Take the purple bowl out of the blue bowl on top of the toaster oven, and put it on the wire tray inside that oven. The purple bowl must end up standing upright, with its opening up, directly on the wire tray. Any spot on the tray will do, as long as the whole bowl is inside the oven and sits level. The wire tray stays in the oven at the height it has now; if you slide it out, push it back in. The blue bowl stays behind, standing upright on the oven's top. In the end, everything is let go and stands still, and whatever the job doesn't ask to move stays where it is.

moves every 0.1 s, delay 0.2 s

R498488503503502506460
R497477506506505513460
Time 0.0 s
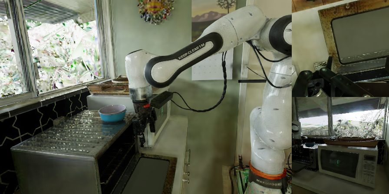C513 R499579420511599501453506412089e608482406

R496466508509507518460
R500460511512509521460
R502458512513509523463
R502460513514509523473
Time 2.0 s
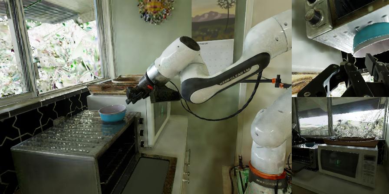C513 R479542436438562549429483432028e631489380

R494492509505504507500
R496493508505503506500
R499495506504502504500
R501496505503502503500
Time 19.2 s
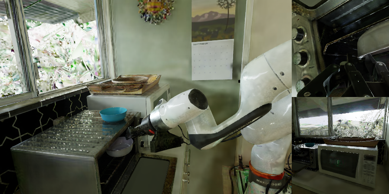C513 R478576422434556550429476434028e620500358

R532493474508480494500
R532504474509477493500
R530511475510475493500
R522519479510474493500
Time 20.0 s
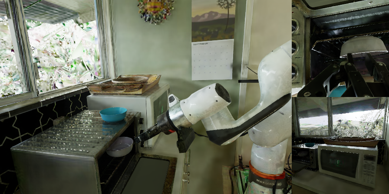C513 R489574408423556530460494409028e632496367

R473522504502488496500
R466513506501492498500
R461506504500494499500
R469504501499495500500
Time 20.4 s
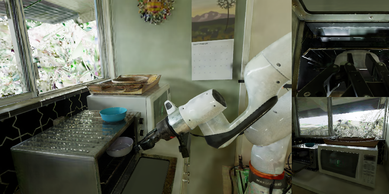C513 R484581409422558524471501404028e621494367

R471503500499496500500
R474503500498497500500
R475503501499497500500
R480502500499497501500
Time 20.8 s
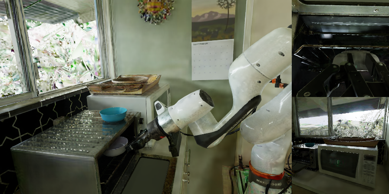C513 R477582410422559522473501404028e611493368

R482502501
R484501500
R484501500
R485501500
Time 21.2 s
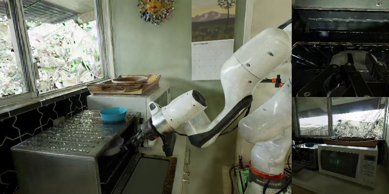C513 R472582411423559522473501404028e606493369

R485501500
R485500500
R487500500
R490500499
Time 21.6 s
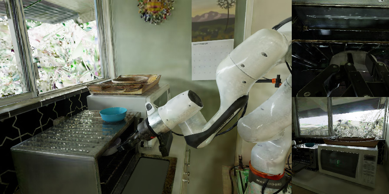C513 R469582412423559522473501404028e603493370

R492500499
R494500498e494496509
R495500498
R496501497
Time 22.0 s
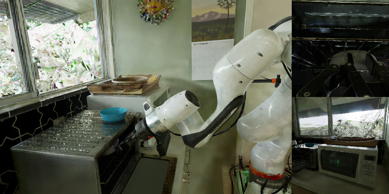C513 R467582412422559522473501404028e601493371

R498502497
R498502498
hold
hold
